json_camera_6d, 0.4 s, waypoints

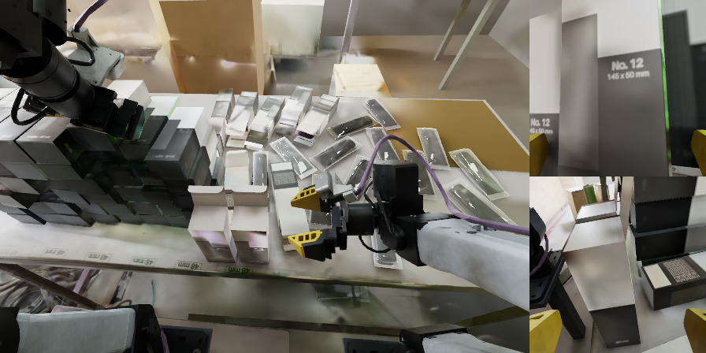R 59 83 461, -97 6 24, 13 -69 71, 79. L -286 -99 423, -22 13 97, 95 26 18, 94. Camera 550, -4 -63 -78
{"right": {"position": [0.059, 0.083, 0.461], "rotation": [-0.211, -0.723, -0.658, 0.135, -0.688, 0.713], "gripper": 0.079}, "left": {"position": [-0.286, -0.099, 0.423], "rotation": [0.227, -0.957, 0.181, 0.949, 0.259, 0.180], "gripper": 0.094}}

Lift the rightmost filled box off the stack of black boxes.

{"right": {"position": [0.095, 0.048, 0.428], "rotation": [-0.105, -0.863, -0.495, 0.163, -0.506, 0.847], "gripper": 0.080}, "left": {"position": [-0.272, -0.095, 0.423], "rotation": [0.226, -0.958, 0.174, 0.950, 0.256, 0.178], "gripper": 0.094}}
